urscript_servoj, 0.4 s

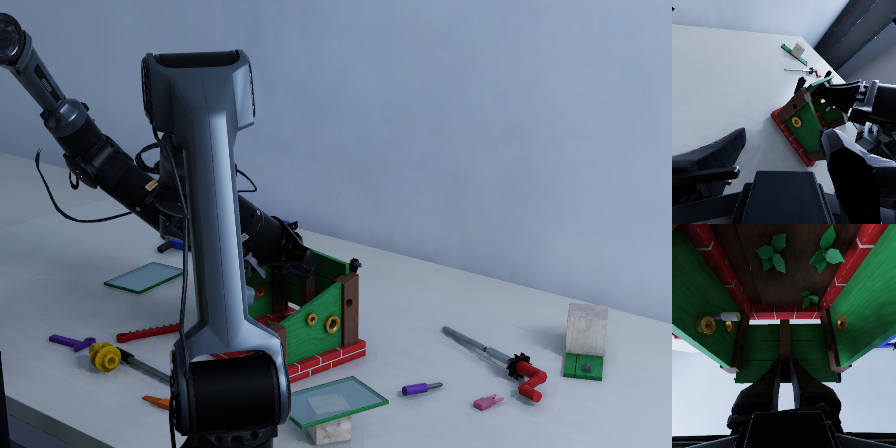R joints 55 117 -69 -70 46 -67, 385 -40 106, 76 -13 -64, 16 99 0, 14. L joints -1 120 -59 -87 55 106, 391 116 92, 27 -81 -51, -70 -53 47, 100. Camera -577 -894 577, 73 61 -31, 64 -77 0
servoj([0.9611, 2.0437, -1.2117, -1.2213, 0.7993, -1.1654]) # right
rq_move(220) # right
servoj([-0.0224, 2.0875, -1.0225, -1.5147, 0.9640, 1.8489]) # left
rq_move(1) # left

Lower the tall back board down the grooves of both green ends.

servoj([0.9596, 2.0833, -1.1854, -1.2795, 0.7734, -1.0796]) # right
rq_move(255) # right
rq_move(0) # left
